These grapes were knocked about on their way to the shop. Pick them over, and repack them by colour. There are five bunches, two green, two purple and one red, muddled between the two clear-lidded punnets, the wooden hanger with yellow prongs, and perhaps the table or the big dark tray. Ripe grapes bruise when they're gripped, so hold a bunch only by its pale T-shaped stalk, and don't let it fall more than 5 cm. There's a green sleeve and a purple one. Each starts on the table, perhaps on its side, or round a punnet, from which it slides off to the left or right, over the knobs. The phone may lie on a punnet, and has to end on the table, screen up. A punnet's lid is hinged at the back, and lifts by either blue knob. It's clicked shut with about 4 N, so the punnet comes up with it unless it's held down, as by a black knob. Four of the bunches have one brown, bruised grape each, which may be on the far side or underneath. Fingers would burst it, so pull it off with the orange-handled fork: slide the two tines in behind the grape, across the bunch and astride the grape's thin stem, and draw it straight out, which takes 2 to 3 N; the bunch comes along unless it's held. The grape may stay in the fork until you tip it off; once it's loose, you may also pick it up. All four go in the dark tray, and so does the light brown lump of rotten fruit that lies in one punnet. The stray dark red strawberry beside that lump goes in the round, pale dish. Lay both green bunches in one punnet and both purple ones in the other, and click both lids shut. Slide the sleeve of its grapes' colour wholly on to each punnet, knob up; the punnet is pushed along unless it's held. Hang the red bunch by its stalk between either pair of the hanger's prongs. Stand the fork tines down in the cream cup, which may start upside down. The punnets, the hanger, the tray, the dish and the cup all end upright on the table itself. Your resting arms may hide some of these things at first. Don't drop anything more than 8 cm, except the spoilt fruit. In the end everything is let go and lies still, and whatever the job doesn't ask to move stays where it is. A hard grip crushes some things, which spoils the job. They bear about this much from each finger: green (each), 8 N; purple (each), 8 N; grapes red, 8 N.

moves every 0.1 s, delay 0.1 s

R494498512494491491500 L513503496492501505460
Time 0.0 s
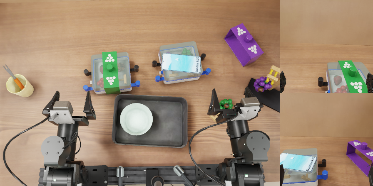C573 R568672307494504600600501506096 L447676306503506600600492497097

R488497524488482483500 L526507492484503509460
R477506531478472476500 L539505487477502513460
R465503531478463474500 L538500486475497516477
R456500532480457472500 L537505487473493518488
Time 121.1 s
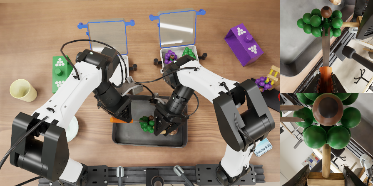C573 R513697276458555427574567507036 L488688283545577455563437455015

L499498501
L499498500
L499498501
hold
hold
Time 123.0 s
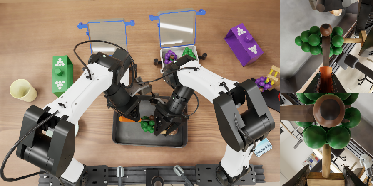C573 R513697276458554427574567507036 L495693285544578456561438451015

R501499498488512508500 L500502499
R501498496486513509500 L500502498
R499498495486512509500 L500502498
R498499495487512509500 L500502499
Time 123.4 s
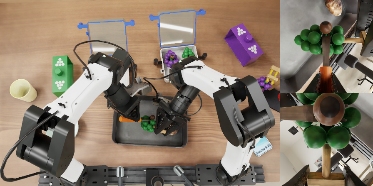C573 R513697276445541428568572489036 L495693285544578456561438452015

R497499496488512510500
R497498495488513510500
R497498496488513510500
R497497496488513509500
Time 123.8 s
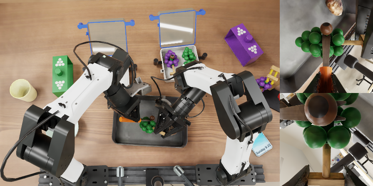C573 R512696276433527431559576473036 L495693284545578456562438453015

R496497496488513509500
R496497496488513509500
R496500497494508507500
R497502498501503506500
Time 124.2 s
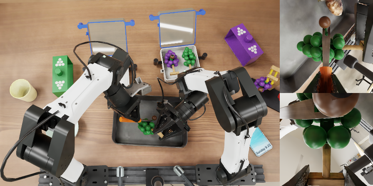C573 R510695275424513437549576457036 L495693284545578456562438453015

R499501497503500503500
R501501496
R501501497 L501499503
R501501497 L502497506
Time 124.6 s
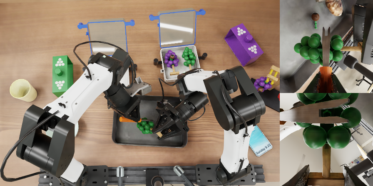C573 R510695275423513437547577458036 L495693285545578456562438453015

R501501497 L499494507
R501501497 L497492507
R502501497 L496491507
R502501496 L496491507
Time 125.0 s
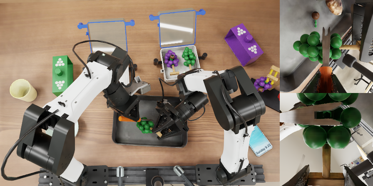C573 R509695276423513438546578458036 L494692285545577455564437455015

R502501497 L495491507502502499490
R502501497 L495491507503502499490
R502500497 L496492507503502499490
R501500497 L498494506504502499490
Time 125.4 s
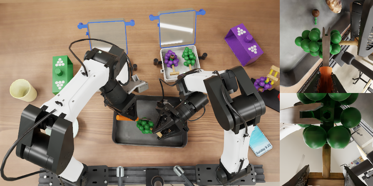C573 R510695275423513438546578458036 L492690285545577454563436456015

R501501498 L499495506504502500490
L499496506504502500490
L499496506504502500490
L500496506504502500490
L500496506503502500490
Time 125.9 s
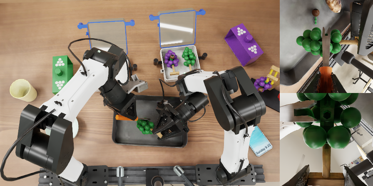C573 R510695275423513438546578458036 L492690286545577454563437455015

L499497504503502500490
L499499502
hold
hold
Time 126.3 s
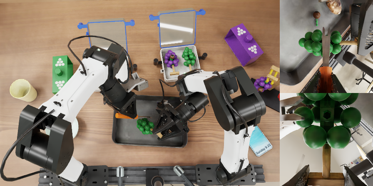C573 R510696275423513438547578459036 L492689287544578456562438453015

hold
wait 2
L488488499
L475477499502499500490
L459470505509493503490
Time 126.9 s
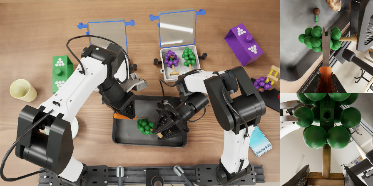C573 R510696275423513438547578459036 L488686286544577453564437456015

L450467510516488505490
R498482502509498502500 L442477516520479511490
R497465505517496504500 L438490521522471516490
R491451516532491507500 L435495522521466519490
